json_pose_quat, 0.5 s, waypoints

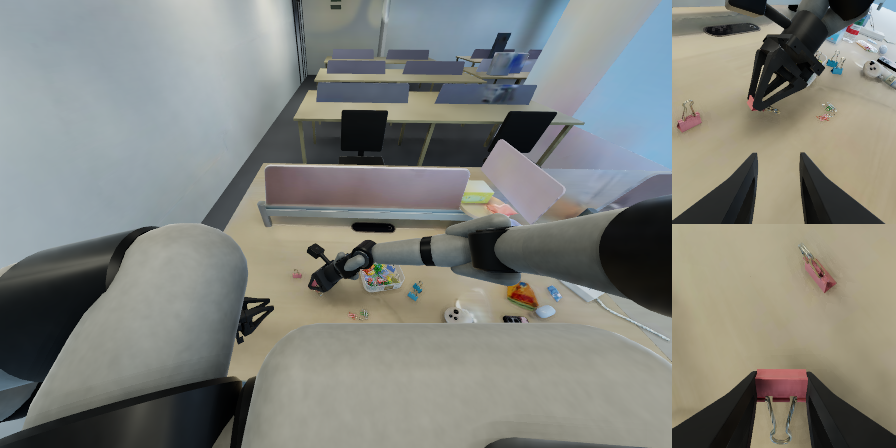R 399 132 64, 4 65 -76, 76 -51 -40, 31. L 292 246 142, 53 -80 -27, -77 -59 24, 27. Base. Camera 63 60 690, 71 0 -71, 0 -100 0
{"right": {"position": [0.399, 0.132, 0.064], "rotation": [0.307, -0.855, -0.386, -0.160], "gripper": 0.031}, "left": {"position": [0.292, 0.246, 0.142], "rotation": [0.351, 0.744, -0.284, 0.493], "gripper": 0.027}, "base": [0.000, 0.000, 0.000]}

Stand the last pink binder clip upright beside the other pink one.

{"right": {"position": [0.405, 0.128, 0.071], "rotation": [0.370, -0.874, -0.269, -0.164], "gripper": 0.027}, "left": {"position": [0.339, 0.210, 0.143], "rotation": [0.290, 0.773, -0.197, 0.529]}, "base": [0.000, 0.000, -0.001]}
